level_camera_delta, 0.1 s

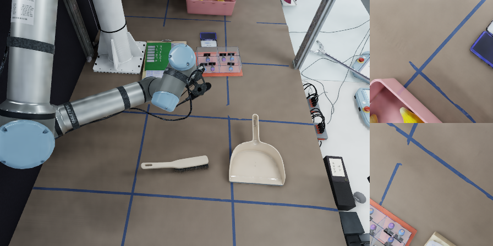R 28 757 725, 11 86 50, -83 36 -44, 38. L 205 756 1521, 1 100 3, -78 2 -62, 27. Camera 1000, 1 82 57, 100 -1 0

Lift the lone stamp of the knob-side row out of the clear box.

R508500618521526516499 L516501383500521499501
